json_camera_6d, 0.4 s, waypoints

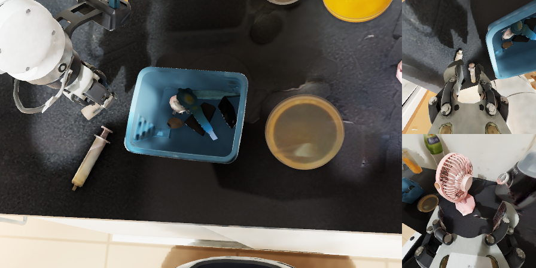R 372 -43 493, -23 -78 59, 94 -34 -9, 120. L -151 -58 725, 25 23 94, 80 50 -33, 24. Camera 699, -23 -28 -93
{"right": {"position": [0.372, -0.043, 0.493], "rotation": [-0.267, -0.531, -0.804, 0.937, -0.340, -0.087], "gripper": 0.120}, "left": {"position": [-0.151, -0.058, 0.725], "rotation": [0.545, -0.837, 0.061, 0.802, 0.498, -0.332], "gripper": 0.024}}

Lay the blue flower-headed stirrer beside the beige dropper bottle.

{"right": {"position": [0.372, -0.043, 0.493], "rotation": [-0.267, -0.531, -0.804, 0.937, -0.340, -0.087], "gripper": 0.120}, "left": {"position": [-0.094, -0.047, 0.677], "rotation": [0.118, -0.974, 0.196, 0.966, 0.066, -0.251], "gripper": 0.031}}
